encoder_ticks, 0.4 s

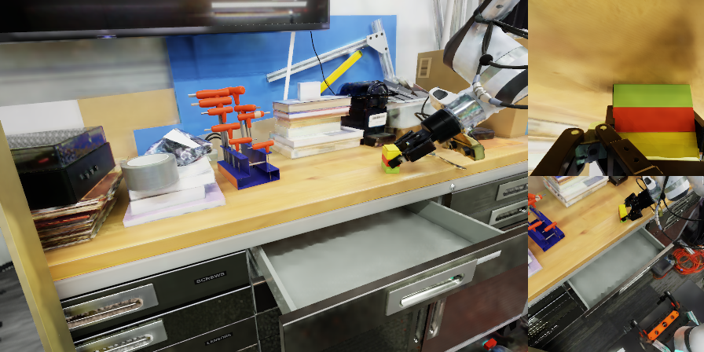R joints -26 24 0 -108 62 114 -126, 637 -106 369, 36 71 -61, -88 47 1, 64. Camera 89 381 598, 91 -23 -35, -27 -96 -8
1757,2324,2044,822,2749,3349,618,64

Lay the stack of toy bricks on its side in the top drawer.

1760,2312,2041,819,2740,3351,623,24
